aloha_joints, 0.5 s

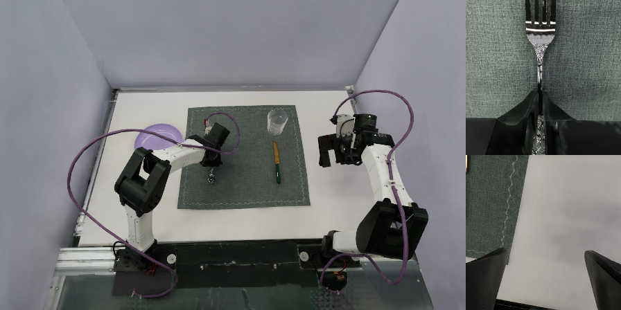R joints -12 79 64 -49 -11 -22, 302 -344 146, 47 10 -87, 20 -98 -1, 91. L joints -35 111 72 -28 -16 -32, 355 93 24, 47 0 -88, 0 -100 0, 7. Camera -156 27 953, 51 -2 -86, -2 -100 1
[-0.612, 1.933, 1.254, -0.483, -0.271, -0.552, 0.08, -0.201, 1.377, 1.125, -0.847, -0.190, -0.379, 1.00]

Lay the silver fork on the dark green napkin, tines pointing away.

[-0.622, 1.922, 1.231, -0.466, -0.299, -0.572, 0.00, -0.201, 1.377, 1.125, -0.847, -0.190, -0.379, 1.00]
